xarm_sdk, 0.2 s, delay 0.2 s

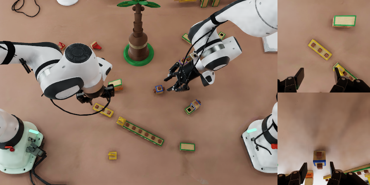R 233 -122 55, -16 69 -70, -98 -22 1, 50. L 111 169 164, 0 -1 -100, 22 -97 1, 65. Camera -236 -6 1048, 40 2 -92, 0 -100 -2
right.set_servo_cartesian([232.9, -121.6, 54.6, 179.3, 45.4, -78.0])
right.set_gripper_position(478)
left.set_servo_cartesian([110.8, 169.3, 164.4, 179.6, 0.3, 12.9])
left.set_gripper_position(616)

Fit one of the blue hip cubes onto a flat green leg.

right.set_servo_cartesian([231.3, -120.4, 55.0, 179.5, 45.2, -77.6])
right.set_gripper_position(476)
left.set_servo_cartesian([110.9, 169.4, 164.3, 179.6, 0.4, 13.0])
left.set_gripper_position(614)
